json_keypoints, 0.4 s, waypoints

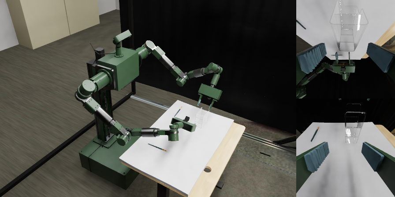R 650 20 97, 5 86 -51, 100 -5 0, 70. L 688 185 157, -8 -60 -80, 99 -10 -2, 85. Base. Head 0 50. Camera 1132 -1346 1280, -43 71 -56, 86 52 0
{"right": {"points": [644.6, -83.5, 157.3, 605.3, 22.3, 96.7, 694.8, 17.5, 96.5]}, "left": {"points": [696.6, 256.3, 252.8, 740.0, 179.4, 155.9, 635.1, 190.3, 157.8]}, "base": [0.0, 0.0, 0.000], "head": [0.000, 0.878]}

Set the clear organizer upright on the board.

{"right": {"points": [644.5, -83.5, 157.3, 602.5, 22.5, 96.7, 697.6, 17.3, 96.6]}, "left": {"points": [705.7, 318.4, 203.2, 746.4, 216.2, 131.8, 641.5, 228.5, 132.6]}, "base": [-0.1, 0.1, 0.000], "head": [0.000, 0.876]}
